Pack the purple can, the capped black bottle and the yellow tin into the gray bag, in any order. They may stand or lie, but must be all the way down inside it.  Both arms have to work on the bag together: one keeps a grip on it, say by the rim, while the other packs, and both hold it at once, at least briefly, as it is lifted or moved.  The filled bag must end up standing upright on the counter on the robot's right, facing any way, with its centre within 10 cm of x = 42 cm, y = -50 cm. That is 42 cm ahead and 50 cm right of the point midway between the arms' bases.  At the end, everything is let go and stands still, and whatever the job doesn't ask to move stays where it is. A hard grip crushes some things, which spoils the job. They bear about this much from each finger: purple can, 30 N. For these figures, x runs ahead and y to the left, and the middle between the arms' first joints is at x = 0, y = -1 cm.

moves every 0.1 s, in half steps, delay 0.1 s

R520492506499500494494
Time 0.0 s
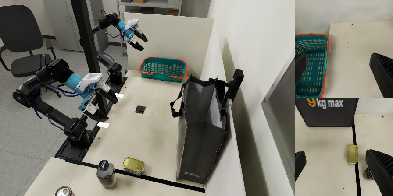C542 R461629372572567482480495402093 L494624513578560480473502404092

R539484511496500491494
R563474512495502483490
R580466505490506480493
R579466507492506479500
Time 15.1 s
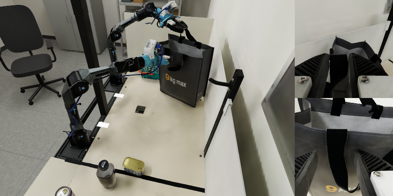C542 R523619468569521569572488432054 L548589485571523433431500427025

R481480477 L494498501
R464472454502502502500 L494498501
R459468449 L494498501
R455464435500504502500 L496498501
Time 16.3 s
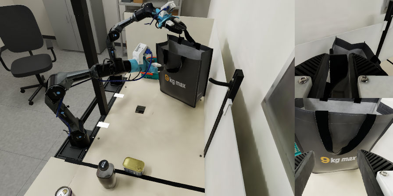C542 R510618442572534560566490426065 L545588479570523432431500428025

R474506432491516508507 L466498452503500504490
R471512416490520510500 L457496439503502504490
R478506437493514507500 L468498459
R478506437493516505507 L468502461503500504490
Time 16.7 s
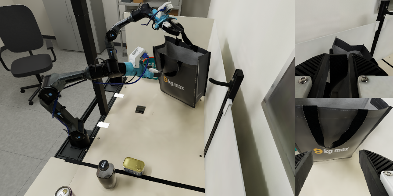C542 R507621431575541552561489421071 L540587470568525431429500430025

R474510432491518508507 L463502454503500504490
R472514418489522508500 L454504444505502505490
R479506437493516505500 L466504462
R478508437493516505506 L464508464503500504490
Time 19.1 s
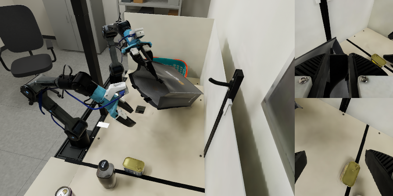C542 R480643372569572492515474405091 L497610431549540422416498446025

R449516447492520510500 L464524491
R439522437492522512500 L455532488499502496490
R454514454493516507500 L470520492
R453514456493516507500 L476516494
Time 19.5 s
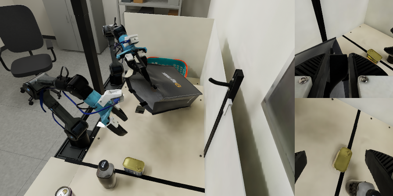C542 R472648363563576482507471405091 L490617428547541422415499448025

R448516455494518509500 L479514496497500496490
R439520447494522511500 L475518495
R454514464496516509500 L481508498
R453512460498516509500 L490496502
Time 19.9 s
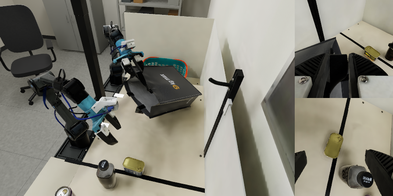C542 R464651355555579474500469405091 L486622427547541422415499448025

R448514453498520509500 L499488504
R441516446498522509500 L501486506
R456512464499516506500 L501486506
R468504470500514502500 L501486504
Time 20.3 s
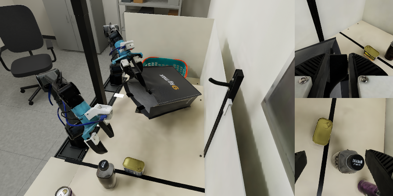C542 R456655347548582468492467406091 L486622427547541422415499448025

R474500470500512500500 L501488506
R477498468500512500500 L501488506
R482500473500510500500 L501486504
R486498478500508500500 L501486504
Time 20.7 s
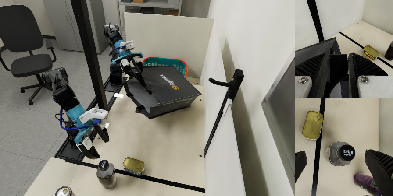C542 R452654342546581464486466407091 L486622427547541422415499448025

R488498482502506500500 L501486504
R491498483502506500500 L501486504
R491498483502506498500 L501486504
R493496483500506498500 L501488504
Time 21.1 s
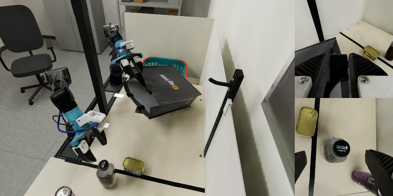C542 R450655339544582463484466407091 L486621427548541422415499448025

R493494483500506498500 L500490502
R496494489 L498492502
R498494492 L498494502
R501492496 L498494502
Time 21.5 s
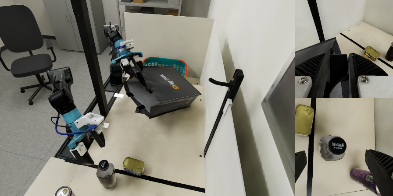C542 R449656338543582462482467407091 L486621427548540422415500447025

R502492498 L500496500
R504492497 L500496500
R504492497 L500496500
R504492497
R502492498 L500496500
R502492498 L498496500
R502492498
R502492498
R502492498
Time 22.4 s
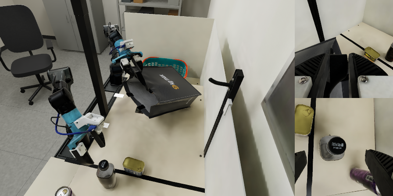C542 R449656338543582462482467407091 L486620427548540422415500447025

R502492498
R502492498
R502494498
R502496498
hold
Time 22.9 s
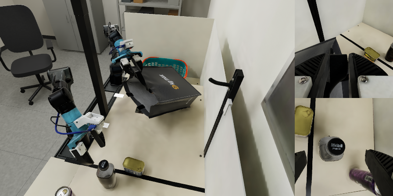C542 R449655337544581462482466408091 L486620427548539422415500448025

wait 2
R504526489509492506500
R508554478517482513500
R511576475524478520500
R512584479525478522500
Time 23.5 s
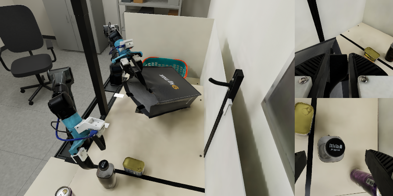C542 R450662334541587471489473404091 L486620427548539422415500448025

R508556490517486515500
R507556497515492515500
R510566498518494519500
R507558497514496518500
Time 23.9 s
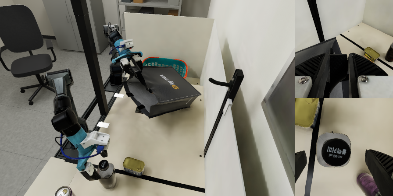C542 R452673333534593486497486401091 L486620427548539422415500448025

R505558495514500518500
R506562497516502517500
R508562498516502517500
R506556497513502516500
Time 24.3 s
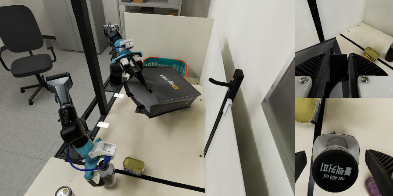C542 R454683333525597497496497400091 L486620427548539422415500448025

R503534495506500509460
R501516496501500506460
R499504496498498502460
R500500498498498502460
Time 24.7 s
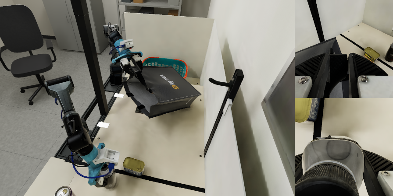C542 R454687333522598500495501400066 L486620427548539422415500448025

R498500498496498503460
R498502498496498503460
R499470504491504498490
R498440509487512494490
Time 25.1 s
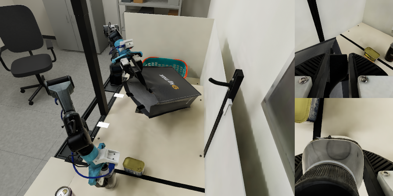C542 R455687333522598500494501400066 L486620427548539422415500448025

R518408529479510488490
R536392548477506484490
R552394569478498480490
R559402580481494477490
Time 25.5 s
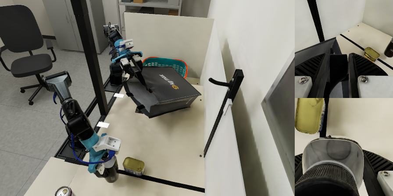C542 R461672339530595488490490401066 L486620427548539422415500448025

R558410588484488472490
R553414596486486472490
R546416601490484469490
R541416604492482467490
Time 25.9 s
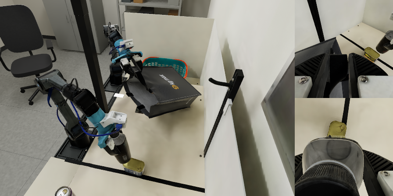C542 R471658356545588486496486401066 L486620427548539422415500448025

R529416606497480466490
R525414609499478464490
R515422597503480465490
R506432584504482469490
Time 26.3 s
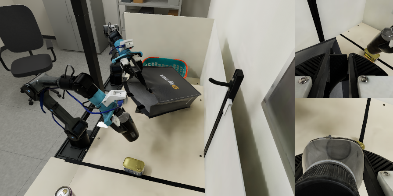C542 R475647375560580494508487401066 L486620427548539422415500448025

R502440575505484473490
R502454551504490479490
R497456549506488478490
R495452556508484476490
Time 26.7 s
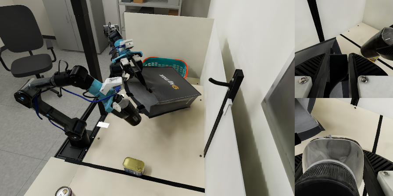C542 R475641386567574503514491401066 L486620427548539422415500448025

R491448569509480474490
R487452578513478475490
R485458578514476477490
R485466570514478479490
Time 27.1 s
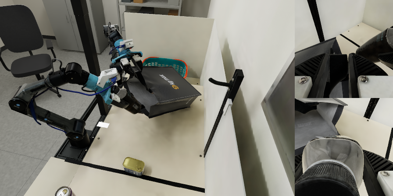C542 R472634399573566518526496404066 L486620427548539422415500448025

R493492569511478484490
R503516567509478486490
R508526564508480488490
R524536548507488484490
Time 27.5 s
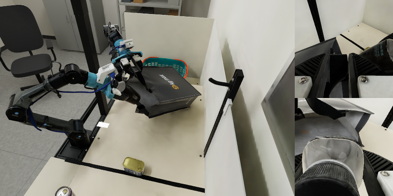C542 R471637411573561531539501408066 L486620427548539422415500448025

R539542535508494478490
R546540526508498476490
R554540524507498474490
R560538525509498472490
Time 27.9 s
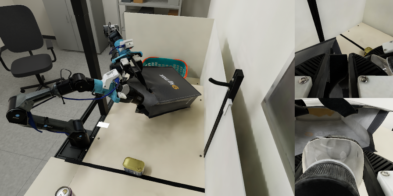C542 R477645416577553536541502409066 L486620427548539422415500448025

R558530523507498474490
R557530521506500476490
R553524522506500478490
R547522519504500481490
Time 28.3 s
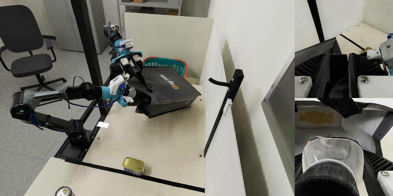C542 R486653420582544537541502409066 L486620427548539422415500448025

R536516515503498483490
R529512513501498485490
R525510511502498487490
R522508510500498490490
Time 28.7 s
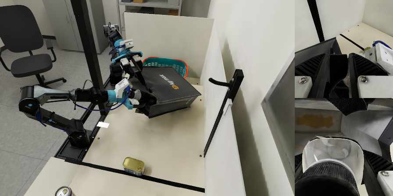C542 R492657423584539538540502409066 L486620427548539422415500448025

R518506509500498492490
R516504507500498492490
R514504508500498492490
R514502508500498492490
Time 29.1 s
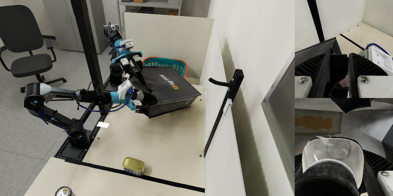C542 R495659424585537538540502409066 L486620427548539422415500448025

R512502508500498492490
R507500505500498492490
R503496504499498494490
R500494502499498494490
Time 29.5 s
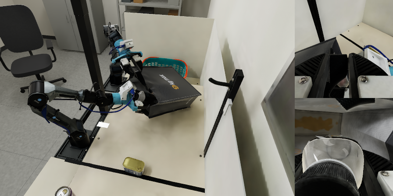C542 R496660424585536538540502409066 L486620427548539422415500448025

R500494500
R500494500
R500494502
R498494502
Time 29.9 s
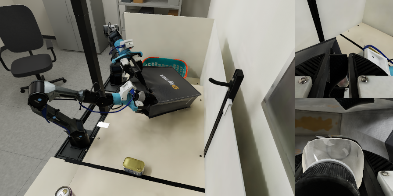C542 R496660424585536538540502409066 L486620427548539422415500448025

R498494502
R498494502
R498494502
R498492502
R498494502
R498494502
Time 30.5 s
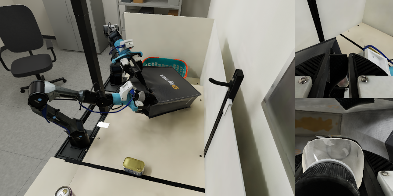C542 R496660424585535539541502409066 L486620427548539422415500448025

R498496502
R498496502
R498496502
R498496502
R498496502
R500496502
hold
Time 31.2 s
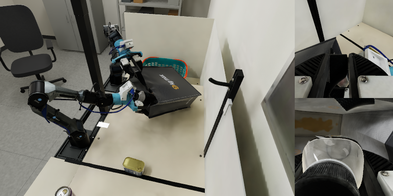C542 R496660424586535539541501409066 L486620427548539422415500448025

hold
hold
hold
R498498500500500500522
R498498500500500500522
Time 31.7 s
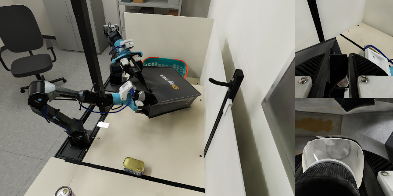C542 R496660424586534539541501409068 L486620427548539422415500448025

R500498500500500500519
hold
hold
hold
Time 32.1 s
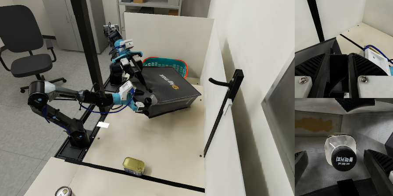C542 R496660424586534539541500409087 L486620427548539422415500448025

hold
R480478490499502504500
R459458479496502509500
R457458478494502511500
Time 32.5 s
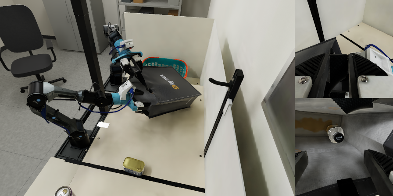C542 R494657423586535538541500409087 L486620427548539422415500448025

R453460470493504516500
R452462461492506520500
R453466458492506520500
R459468447492512520500
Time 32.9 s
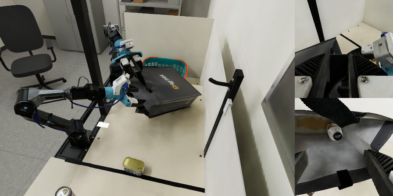C542 R487648418583543535539500408087 L486620427548539422415500448025

R465472434492518522500
R465474423492522524500
R471478414494526522500
R474484411494530522500
